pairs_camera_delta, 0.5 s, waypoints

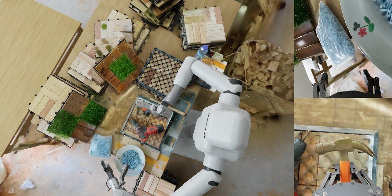R -17 83 1394, -48 1 88, 30 -94 18, 20. L -292 461 1361, -51 -54 67, 35 58 74, 72. Camera 1470, 0 -16 -99

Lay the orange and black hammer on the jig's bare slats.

R: position x=+14 y=+2 z=+19 rotation rx=+1.6 ry=-0.8 rz=+5.2 grip=-20 | L: position x=+0 y=+0 z=+29 rotation rx=+0.7 ry=+0.1 rz=-0.1 grip=+1
